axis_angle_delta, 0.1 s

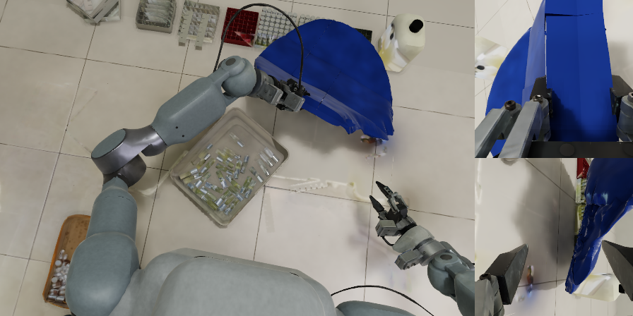R 336 -377 268, 71 51 -49, 51 10 85, 70. L 565 -127 315, 16 -73 -67, -81 29 -51, 34. Camera 137 16 1331, 21 4 -98, 18 -98 0

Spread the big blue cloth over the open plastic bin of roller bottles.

right position: -2.2 -2.0 0.6; rotation: 0.02 0.00 1.00 4.9; gripper: 7.5
left position: -0.9 1.5 2.8; rotation: 0.15 0.83 -0.54 3.7; gripper: 0.0
